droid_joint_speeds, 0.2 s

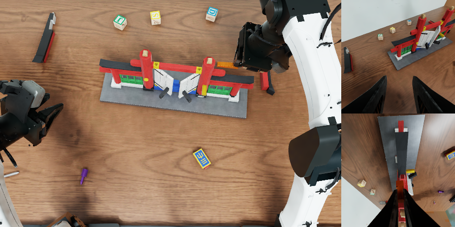R joints 10 118 122 -86 -16 106, 405 -133 207, 7 28 -96, -99 10 -4, 10. L joints 36 70 52 -46 56 59, 288 293 220, 70 -51 -50, -59 -81 0, 41. Camera 31 37 885, 33 -1 -94, 1 -100 1

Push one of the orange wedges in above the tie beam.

[0.00, 0.00, 0.00, 0.00, 0.01, -0.01, 1.00, 0.00, 0.00, 0.00, 0.00, 0.00, 0.00, 0.56]
